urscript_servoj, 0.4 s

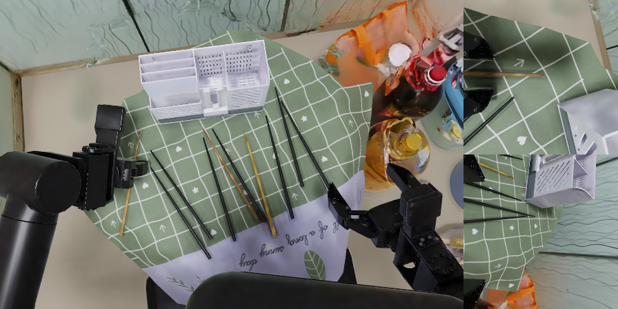R joints 57 -8 -3 -145 -6 27 4, 269 -216 154, 80 15 -58, 16 -99 -2, 82. L joints -9 32 -18 -103 60 78 29, 375 230 16, 27 -8 -96, -28 -96 0, 4. Camera 176 35 908, 21 -3 -98, -16 -99 0
servoj([1.0005, -0.1480, -0.0491, -2.5322, -0.1081, 0.4799, 0.0744]) # right
rq_move(0) # right
servoj([-0.1651, 0.5635, -0.3126, -1.7952, 1.0498, 1.3542, 0.5023]) # left
rq_move(241) # left

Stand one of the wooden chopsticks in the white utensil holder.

servoj([-0.0947, 0.5985, -0.2364, -1.9366, 1.1668, 1.3458, 0.6111]) # left
rq_move(255) # left
